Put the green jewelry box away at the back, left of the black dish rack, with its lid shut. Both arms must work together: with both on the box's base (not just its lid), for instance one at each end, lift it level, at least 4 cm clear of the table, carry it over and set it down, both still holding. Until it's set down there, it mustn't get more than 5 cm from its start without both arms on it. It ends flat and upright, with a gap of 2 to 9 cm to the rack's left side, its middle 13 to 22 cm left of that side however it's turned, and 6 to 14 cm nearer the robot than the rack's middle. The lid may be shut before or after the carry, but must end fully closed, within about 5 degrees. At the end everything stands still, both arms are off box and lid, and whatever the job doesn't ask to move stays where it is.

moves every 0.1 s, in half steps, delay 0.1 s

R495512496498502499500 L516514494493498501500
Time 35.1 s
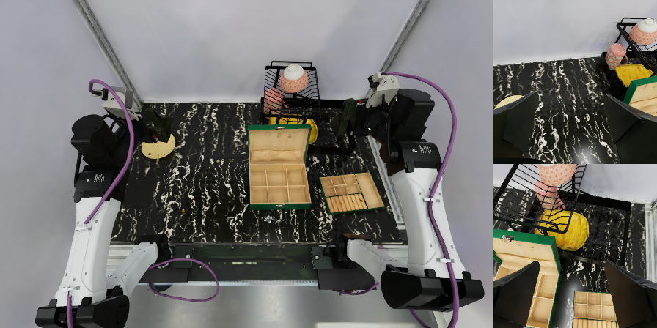C560 R572628365481536591598504519084 L436620362528507596596490473084

R492526489 L533530487488496503500
R486542484495504497500 L552548481479494506500
R479542479496504498500 L554558475477490507500
R480530481501506498500 L543562476474484507500
R482532482503508499495 L536568477474480507495
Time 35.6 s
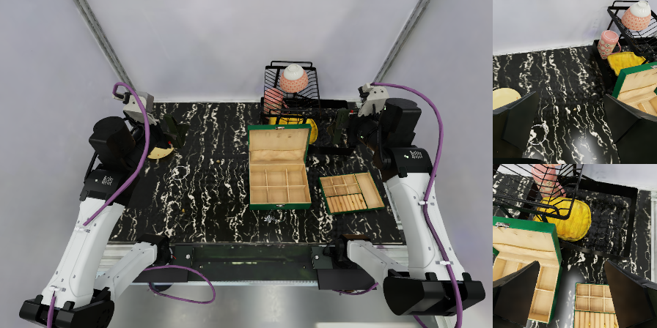C560 R569637362482542589598504519084 L447625359532516593595490470084

R485534486504510500495 L533570478474478507495
R484534488504510500500 L535574479474478507500
R485532490506510501493 L535576479474478507492
R484530492506510501493 L536576482474476507493
R484530492507510504495 L536576482475476506495
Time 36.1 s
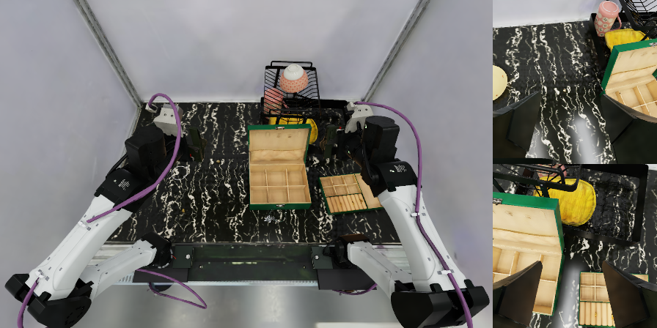C560 R566650357485548587599502516075 L459637353528531591596491474075

R484532492507510504493 L536572480475478506493
R484532492507512504493 L535570479478478505493
R483532494507512504495 L535566479479478506495
R483532494507512504492 L537562478480480504493
R487534496507512504493 L541562480480480504493
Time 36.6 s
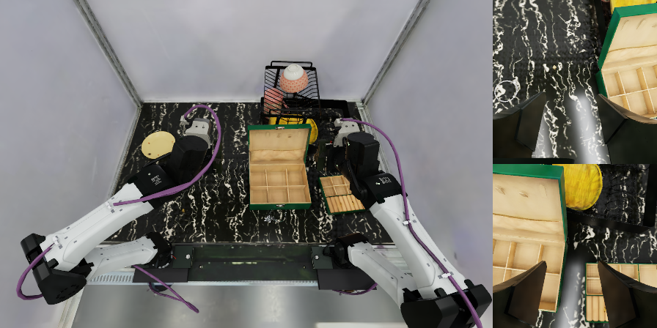C560 R562661352487551585599501514066 L471653349520549585598494480065

R487532496507512504495 L541556480481480502495
R486532497507512504493 L545550482482480500492
R486532497507512504493 L545548484482480500493
R486532497507514504495 L545548484482482500495
R487532498507514504493 L545552484481482502493
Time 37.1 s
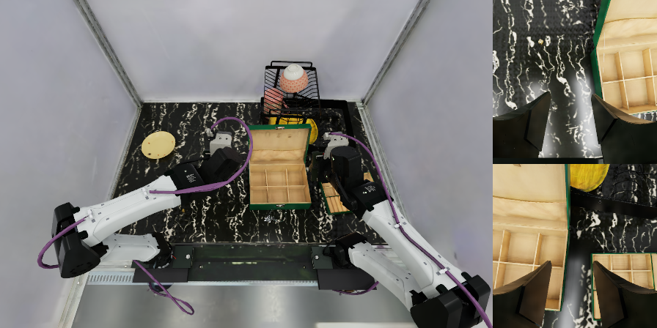C560 R559673348491555583599499512053 L481668344513563577599496487052

R488530501507514504493 L545554484481484502493
R490530502506514505495 L547554485480484504495
R491528505505514504500 L544552488480484504500
R490524506505512504500 L539546488481486502500
R492518507505512504500 L533538487482490500500
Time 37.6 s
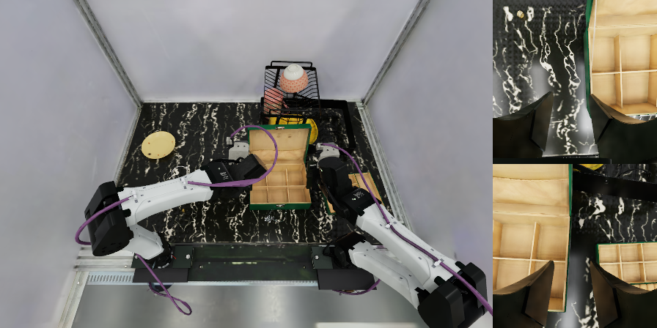C560 R557683346495557582600497508047 L491681341504573568600500494046

R494512508506510505500 L527528486484492501500
R496506509507510504500 L524522487487494500500
R495500511507508504500 L518512491491496500500
R495498511507508504500 L513510491491496500500
R496498509507506504500 L511508492493496501500
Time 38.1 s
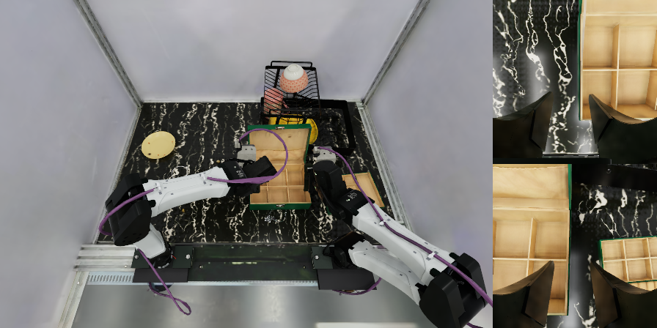C560 R556687345498558581600497505047 L495687340501579562600501498046

R496498509505506503500 L512508495493496501500
R496500507505506503500 L510510494492496503500
R496500509505506503500 L510510494490498502500
R496500509505506504500 L512510495490498502500
R496496509505506504500 L508506493493498501500
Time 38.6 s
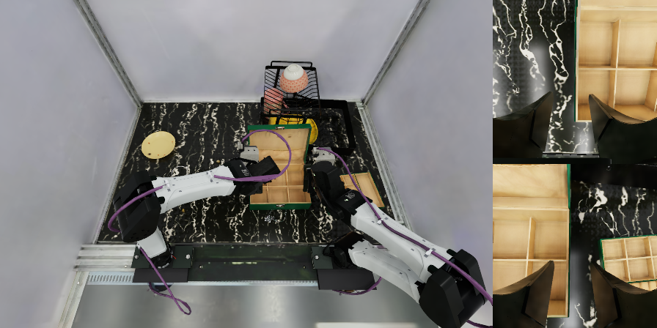C560 R556689345499559581600497504047 L498690340500581558600501499046

R496494507505504503500 L503500495
R496492507507504504500 L500496496
R496492507507504504500 L499494497
R496492507507504504500 L499494497
R496490507505504503500 L499494497
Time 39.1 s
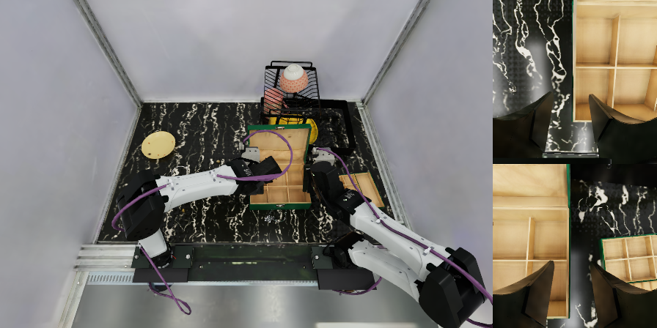C560 R556689345499559581600497503047 L498691339499582557600501500046

R497492505 L499494497
R500496504
hold
hold
hold
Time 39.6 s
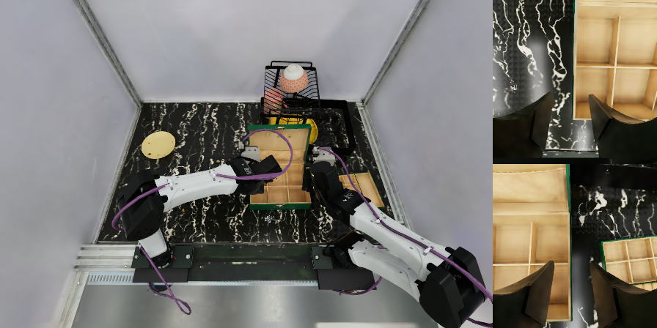C560 R556688346500556583600498501047 L498690339499583556600501501046

hold
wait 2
R496510518 L504512502
R493522537 L506524505500502500500
R492548543 L506550505
R491564540 L508572506501504498500
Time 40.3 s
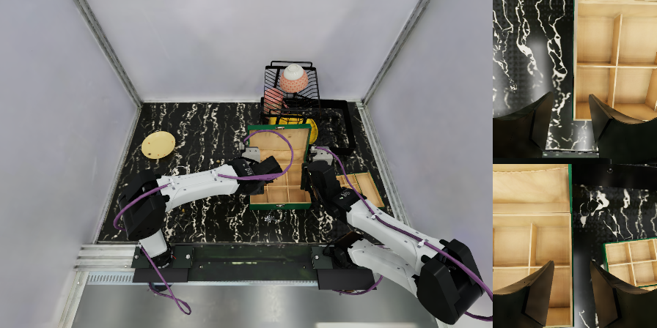C560 R555691348501558581600497501047 L498692339498583556600502500046

R491560527507496504500 L503580504
R490552520509494504500 L503574504
R491530518511494505500 L508552506504504497500
R491518518511496505500 L508538506504504495500
R493506514509496504460 L506524505504504497460
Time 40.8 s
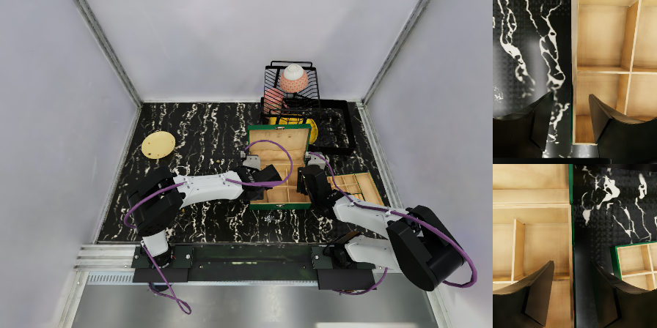C560 R555705351502559581600497500047 L499704339498583555600503500046

R496500509507496504460 L501516503503504499460
R498498504504496502466 L499512502502504501466
R496498503502494501494 L499510502502504501494
R495498502501494503495 L499510502502504501494
R495498502501494503495 L497510501502504501494
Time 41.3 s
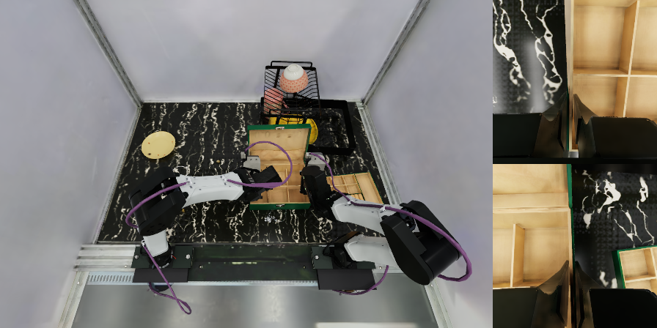C560 R555705352502557582600498499006 L499705339499583556600501500006

R496498500502494501495 L499508502
R496498500 L497508501
R496492500 L498502499
R496484498 L498494499
R496474489 L498484490
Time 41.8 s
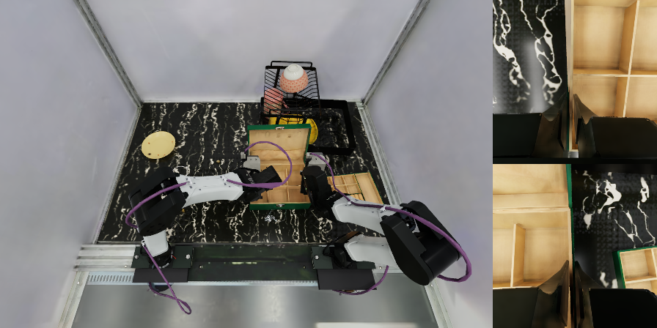C560 R555705352501557582600499500006 L499706339499583556600501500006

R497464483 L497474483
R498460472 L495468469
R492458465 L492462458
R487454458 L484454450
R483450454507498504495 L481448448505502504494
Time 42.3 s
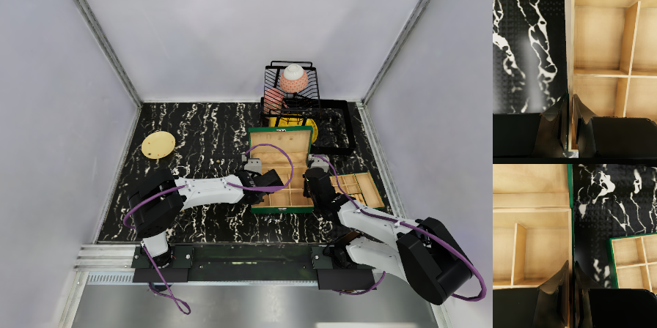C560 R557703347502560580600497500006 L501705334500584554600499500006

R481436457509498504495 L478434449506502505494
R481422462510500503495 L477422456509502504494
R482414478510500503495 L478414472509502504494
R486404493511502501495 L481408489512502503494
R489414508513502502495 L487418505512502503494
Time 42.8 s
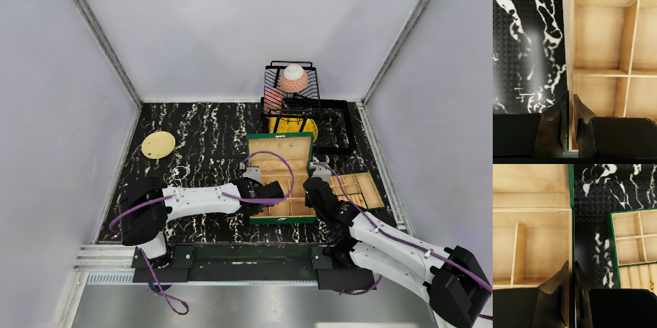C560 R555697336500561579600498502006 L499698324500586552600500500006

R491430514513504500495 L488436510513504504494
R493446514513504502495 L490452511514504503494
R492450516513502500495 L491458514514504503494
R494450517515502501495 L491458514514504503494
R493450519515502501495 L490458515514504503494
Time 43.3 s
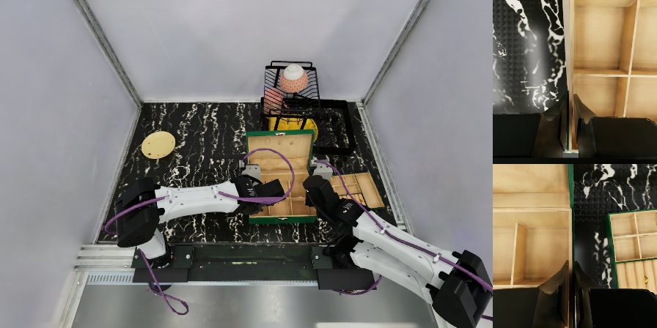C560 R554694336500562579600498502006 L499694323499586551600501500006

R494452517515502501495 L493460514513504502494
R497462516513502502495 L494468513512504503494
R501476512509504500495 L497482510508504502494
R503490508 L502494505
R502498505
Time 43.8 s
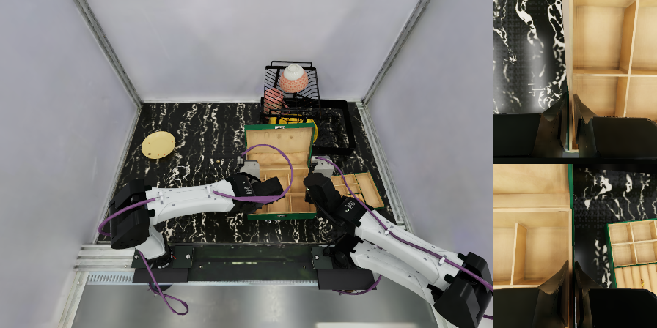C560 R553688337499557582600498502006 L497689325499583556600501500006

R503500504 L502504501
L502504501
L500504500
L501504498
L501504498
L501506498
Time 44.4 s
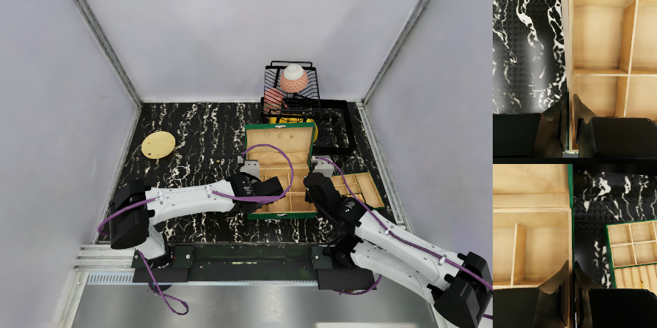C560 R553687338500557582600498501006 L497689325500582557600501499006

L501506498
R482502500 L484506497
R464502500 L464506496
R435500502500498500495 L436504494498498499494
R416494504 L418500496
